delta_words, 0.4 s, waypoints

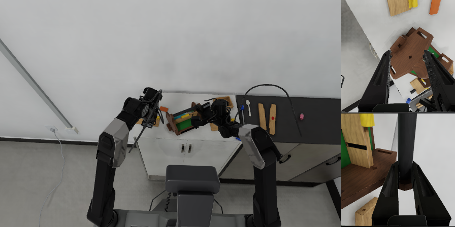R 139 809 587, -52 41 75, -17 -91 38, 16. L -81 784 502, 14 91 40, 30 -42 85, 40. Camera 927, 0 83 56, 100 0 0

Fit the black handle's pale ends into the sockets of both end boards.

R right 0 tipaway 0 close 16 L left 28 down 20 away 26 tipaway 10 cw 17 tipleft 19 open 1
